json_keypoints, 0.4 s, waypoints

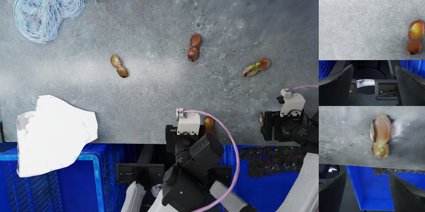R 250 -359 104, 3 3 -100, 8 -100 -2, 67. L 239 -34 165, 31 0 -95, 0 -100 0, 67. Camera 449 5 761, -17 7 -98, -1 -100 -7
{"right": {"points": [245.6, -362.6, 224.2, 246.3, -316.3, 105.4, 253.3, -402.5, 103.3]}, "left": {"points": [201.9, -33.2, 279.2, 238.6, -76.9, 165.1, 238.6, 9.6, 164.7]}}

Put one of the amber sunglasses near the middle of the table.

{"right": {"points": [246.2, -378.6, 180.6, 240.7, -334.5, 61.2, 250.5, -419.6, 60.1]}, "left": {"points": [197.3, -127.7, 219.9, 230.4, -168.8, 103.8, 225.5, -82.4, 104.0]}}
